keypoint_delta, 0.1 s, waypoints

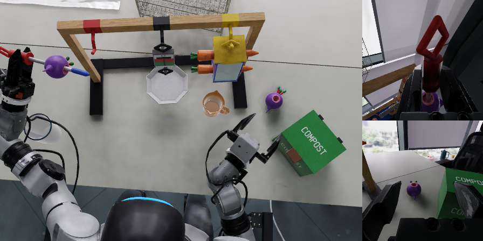R 205 801 187, 67 6 74, 74 -6 -67, 72. L -326 640 305, 36 -62 70, -29 -79 -54, 18. Camera 927, 0 97 25, 100 0 0

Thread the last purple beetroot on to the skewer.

R494502539495535497501534490 L500500500505514510495487491
